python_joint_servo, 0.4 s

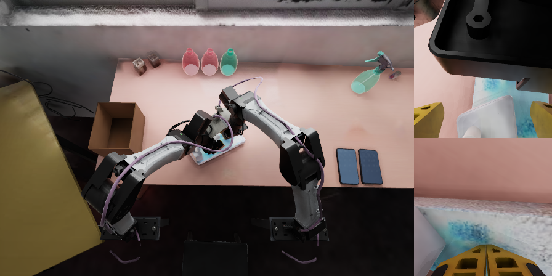R joints 31 132 105 -64 -12 3, 359 -54 38, -11 18 -98, 46 -86 -21, 0. L joints -38 108 64 -8 10 13, 348 2 65, 36 -51 -78, -81 -58 0, 73. Camera 51 36 852, 34 -1 -94, 0 -100 1
right.servo_j([0.540, 2.296, 1.838, -1.118, -0.218, 0.047])
right.gripper.move(0.000)
left.servo_j([-0.665, 1.889, 1.120, -0.146, 0.180, 0.225])
left.gripper.move(0.073)

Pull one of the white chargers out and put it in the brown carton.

right.servo_j([0.534, 2.319, 1.777, -1.039, -0.138, 0.049])
left.servo_j([-0.666, 1.892, 1.097, -0.138, 0.168, 0.224])
left.gripper.move(0.000)
